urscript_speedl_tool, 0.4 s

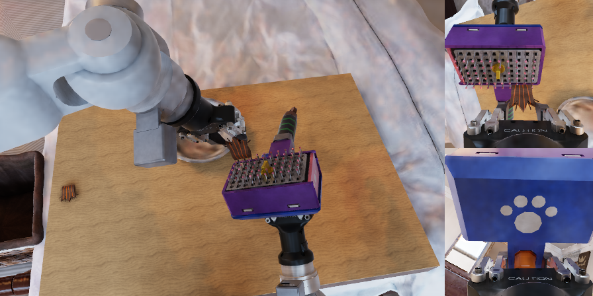R 115 611 342, -16 -49 86, 91 -42 -7, 42. L 19 503 331, 43 87 25, -90 42 7, 40. Camera 977, 0 85 53, 100 0 0

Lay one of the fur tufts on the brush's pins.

speedl(in_tool([0.000, 0.000, 0.000, 0.00, 0.00, 0.00]), a=5) # right
rq_move(183) # right
speedl(in_tool([0.000, -0.004, 0.001, -0.02, 0.01, 0.03]), a=5) # left
rq_move(189) # left
